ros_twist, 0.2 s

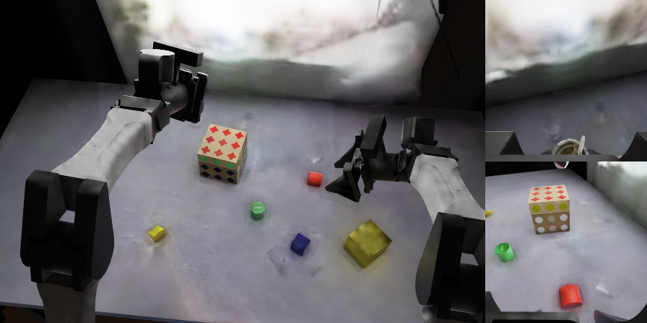R 534 -120 44, 21 88 -44, 97 -24 -2, 65. L 602 214 136, 83 -17 -53, -20 -98 0, 40. Camera -4 2 834, 57 9 -82, 17 -99 1

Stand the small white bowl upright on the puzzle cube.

right_twist: {linear: {x: -0.001, y: 0.012, z: -0.011}, angular: {x: 0.01, y: 0.03, z: 0.01}}
right_gripper: {position: 0.064}
left_twist: {linear: {x: -0.066, y: -0.123, z: 0.010}, angular: {x: 0.02, y: 0.02, z: -0.03}}
left_gripper: {position: 0.028}
